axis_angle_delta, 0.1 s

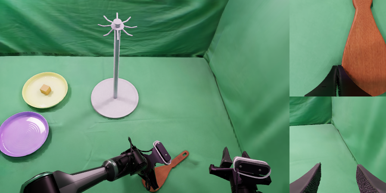R 197 -349 239, 91 -24 -35, -23 -97 6, 50. L 214 -107 13, 11 -23 -97, -88 -47 1, 0. Camera 3 9 878, 52 -12 -84, -5 -99 11

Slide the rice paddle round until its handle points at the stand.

right position: 0.0 0.0 0.0; gripper: 5.0
left position: -3.1 0.1 0.1; rotation: 0.38 0.03 -0.92 4.3
